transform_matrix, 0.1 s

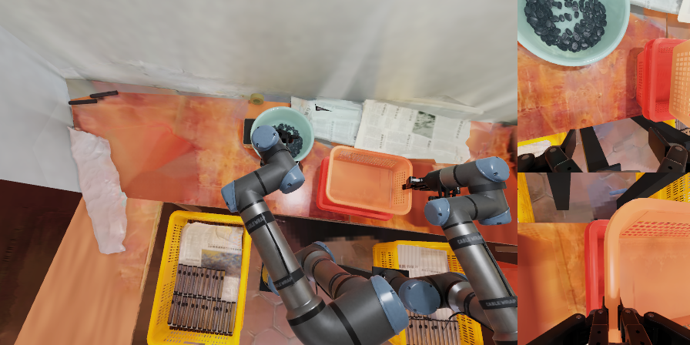R 404 -209 232, 0 29 -96, 6 96 29, 12. L 394 286 284, -3 -28 -96, -7 -96 28, 88. Camera 120 356 1231, 27 3 -96, 12 -99 0
right matrix: -0.998 0.063 0.001 0.404 0.061 0.955 0.289 -0.209 0.017 0.289 -0.957 0.232; gripper: 0.012
left matrix: 0.997 -0.066 -0.025 0.394 -0.070 -0.957 -0.282 0.286 -0.005 0.283 -0.959 0.284; gripper: 0.088

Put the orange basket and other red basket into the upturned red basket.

right matrix: -0.998 0.063 0.001 0.402 0.061 0.954 0.292 -0.205 0.017 0.292 -0.956 0.232; gripper: 0.000
